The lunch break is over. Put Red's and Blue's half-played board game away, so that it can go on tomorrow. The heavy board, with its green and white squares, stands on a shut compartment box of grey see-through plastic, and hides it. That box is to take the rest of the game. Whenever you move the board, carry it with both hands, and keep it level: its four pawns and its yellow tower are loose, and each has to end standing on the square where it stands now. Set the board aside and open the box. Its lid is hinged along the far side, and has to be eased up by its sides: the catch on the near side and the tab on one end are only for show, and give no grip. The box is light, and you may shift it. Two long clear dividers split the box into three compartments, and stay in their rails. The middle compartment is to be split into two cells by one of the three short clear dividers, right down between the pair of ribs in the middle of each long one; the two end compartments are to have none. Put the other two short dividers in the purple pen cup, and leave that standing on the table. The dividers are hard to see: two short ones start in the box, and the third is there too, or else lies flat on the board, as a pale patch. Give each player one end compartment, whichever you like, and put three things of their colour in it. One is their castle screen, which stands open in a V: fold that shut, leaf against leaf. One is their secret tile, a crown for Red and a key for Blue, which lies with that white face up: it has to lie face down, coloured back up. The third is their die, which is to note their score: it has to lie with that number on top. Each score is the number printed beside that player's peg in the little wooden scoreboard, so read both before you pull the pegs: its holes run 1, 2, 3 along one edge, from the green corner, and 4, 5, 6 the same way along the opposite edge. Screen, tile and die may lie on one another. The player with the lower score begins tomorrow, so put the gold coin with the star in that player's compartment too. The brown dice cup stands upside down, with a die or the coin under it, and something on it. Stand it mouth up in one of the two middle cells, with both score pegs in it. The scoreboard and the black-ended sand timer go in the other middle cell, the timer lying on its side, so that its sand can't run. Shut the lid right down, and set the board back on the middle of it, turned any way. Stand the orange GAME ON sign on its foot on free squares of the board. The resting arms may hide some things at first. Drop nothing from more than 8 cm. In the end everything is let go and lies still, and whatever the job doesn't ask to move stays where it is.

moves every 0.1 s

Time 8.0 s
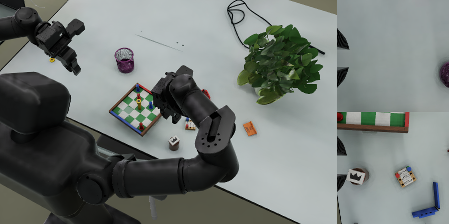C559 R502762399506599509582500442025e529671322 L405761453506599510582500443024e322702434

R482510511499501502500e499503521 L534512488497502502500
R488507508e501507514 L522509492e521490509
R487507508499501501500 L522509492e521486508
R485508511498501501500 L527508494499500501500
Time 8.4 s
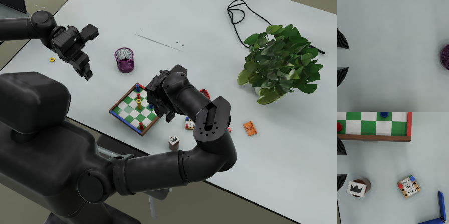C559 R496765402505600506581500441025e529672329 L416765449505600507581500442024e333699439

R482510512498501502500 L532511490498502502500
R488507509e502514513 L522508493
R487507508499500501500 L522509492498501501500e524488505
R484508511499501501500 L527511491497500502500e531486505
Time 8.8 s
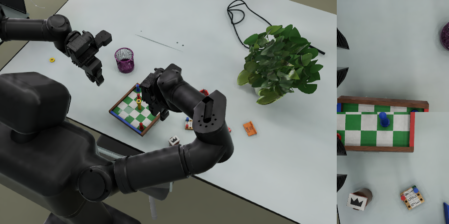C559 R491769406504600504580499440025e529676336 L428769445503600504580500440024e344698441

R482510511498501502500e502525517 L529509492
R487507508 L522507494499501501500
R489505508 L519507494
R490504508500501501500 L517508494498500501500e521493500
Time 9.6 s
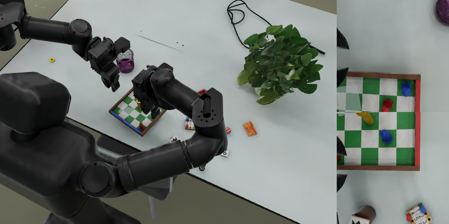C559 R483774411501600500579499439025e528686344 L442773441501600502579500439024e361695442

R497501504e501511502 L507504497
R496500504e502513501 L506504497
R496501503 L506503497499501501500e509495499
R497501503500501501500 L506503498e510495499
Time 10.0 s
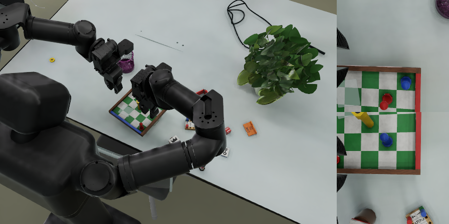C559 R481775411501600500579499438025e528689345 L444775440500600500579500438024e364695442

R497501503 L505502500
R498500503 L503501499
R499499502e501507500 L502501499
R499499502e501507499
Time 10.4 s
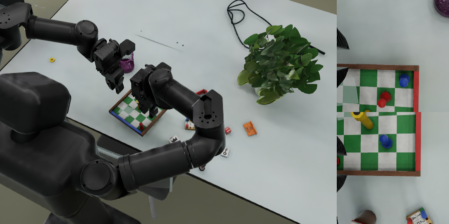C559 R481775412500600500579499438025e528690346 L445775440500600501579501438024e366694442

hold
hold
R501499502
hold
hold
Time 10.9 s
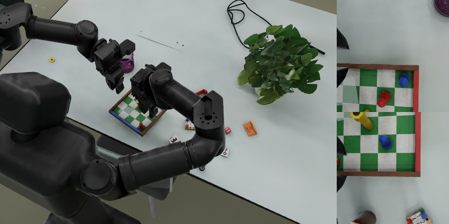C559 R481775412500600500578500438025e528691346 L446775440500600500579500438024e365694442

hold
hold
R486500506500498500534 L491500505502504497500
R472501511500496500535 L482500510503508495500
R470501511500495500527 L480499510503508496500
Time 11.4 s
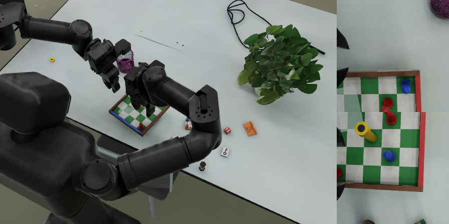C559 R474775415501600500581499441053e526691352 L441776443504600503574499433024e360694442

R472502511500496500511 L482497509504509495500
R471502512500496500500e488512522 L482497509504509494500
R471501511500496501500e488514520 L483497509504508495500
R483501506 L490498504502505497500
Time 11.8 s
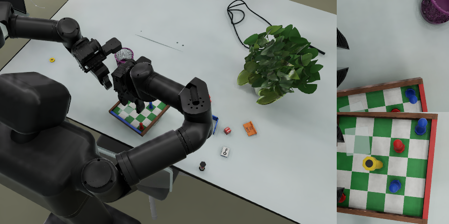C559 R463776419500600500584500445059e521694360 L434775446511599507566498425024e350695442

R487500505500498500500 L492498503502504498500
R487501505 L491498504502504498500
R485500505500498500500e493510510 L491498504502504497500
R489500504e495512507 L493499504502504498500
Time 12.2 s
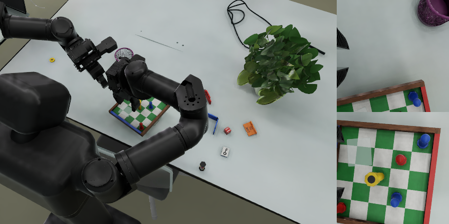C559 R459776421501600500585499447059e518696363 L431775448515598509562498421024e345695442

R489501504500499501500 L494499502501503499500
R492501503 L496499501501502499500
R494500503 L496499502501502498500
R494500503500499500500 L496500501
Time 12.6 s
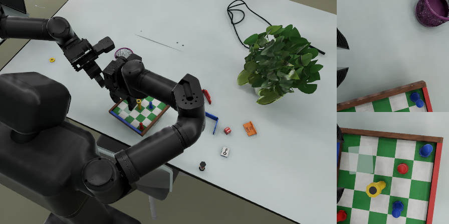C559 R456776422500600500585500448059e517698365 L429775449517598510559498420024e343695441

R494500503 L496499502500502499500
R494500502e497508503 L496499501
R496500501e499509502 L497499502501501499500
R497501500
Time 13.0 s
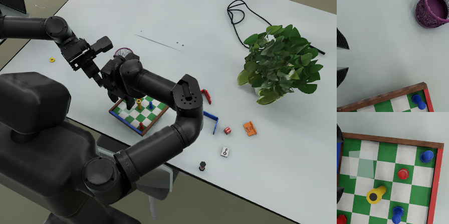C559 R454776423500600500586500449059e516700367 L428775450518598510558498418024e341695441

hold
hold
hold
R501512502500497500500
R502523504500496500500
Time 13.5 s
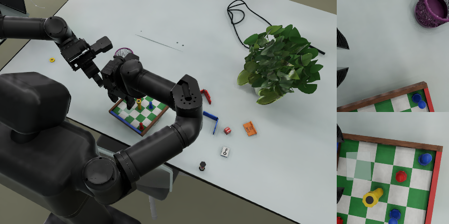C559 R454779424500600501587500451059e516701367 L428775449518598510558498418024e341695441

R503526503499497500500
R501515501
R501512501
R500513501500499500500
